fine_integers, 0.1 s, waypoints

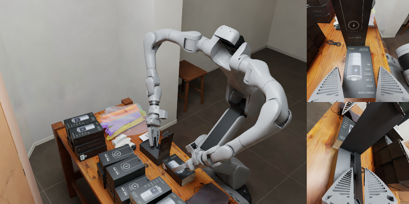R 396 -124 95, 46 64 -62, 79 3 61, 30. L 363 110 96, 2 -66 -75, -100 -4 0, 113. Base. Head 0 49. Camera 1180 1017 1353, -47 -68 -56, -83 56 0
39619,-12363,9508,-16906,-22429,-13591,3029,36318,11042,9578,18354,-17698,6974,11298,0,0,0,0,8572

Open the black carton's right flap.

39237,-11859,9508,-16886,-22528,-13686,2984,36334,11058,9629,18343,-17724,7002,11538,-5,-22,-4,0,8445
